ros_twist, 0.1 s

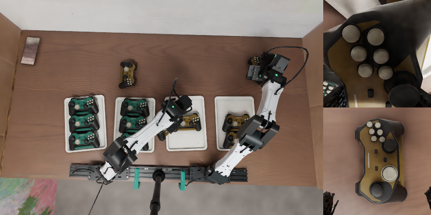R 521 -496 109, 47 -16 -87, -12 -99 12, 91. L 246 -25 120, -8 5 -100, -69 -72 2, 63. Camera 142 8 1147, 17 -1 -99, 2 -100 1

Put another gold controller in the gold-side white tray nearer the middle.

right_twist: {linear: {x: 0.004, y: -0.006, z: -0.038}, angular: {x: 0.01, y: -0.02, z: -0.04}}
right_gripper: {position: 0.091}
left_twist: {linear: {x: -0.083, y: -0.116, z: 0.001}, angular: {x: -0.06, y: 0.02, z: -0.71}}
left_gripper: {position: 0.022}
